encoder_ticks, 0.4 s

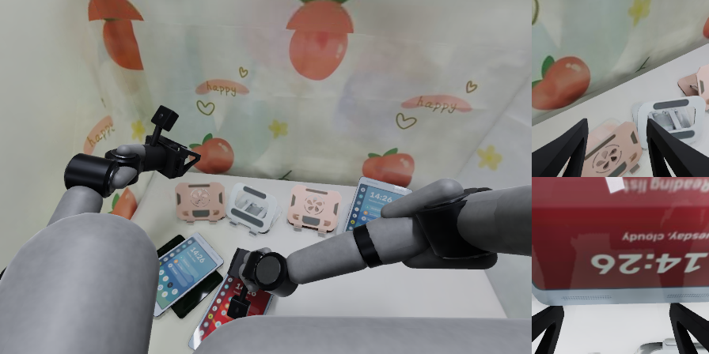R joints -42 2 -103 -80 -57 33 -65, 372 85 14, 33 -12 -94, 39 92 2, 84. L joints 10 41 19 -126 24 43 -42, 565 261 257, 70 -51 -49, -59 -81 0, 47. Torso joints 680. Base. Camera 66 65 675, 71 1 -71, 1 -100 0
1572,2069,875,1141,1405,2424,1308,84,2157,2519,2262,610,2317,2533,1571,47,680,0,0,2048

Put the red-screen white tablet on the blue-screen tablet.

1572,2069,875,1141,1405,2424,1309,84,2157,2519,2262,610,2317,2533,1571,47,680,-20,5,2048
